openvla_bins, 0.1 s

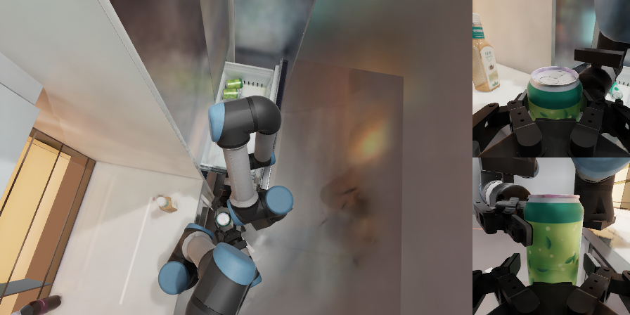R -55 294 1247, -19 96 -19, -98 -19 5, 85. L -56 284 1203, -44 -80 40, 89 -43 11, 63. Camera 2083, 0 -29 -96

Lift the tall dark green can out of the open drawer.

130 116 130 128 128 128 254 128 128 128 128 128 128 69
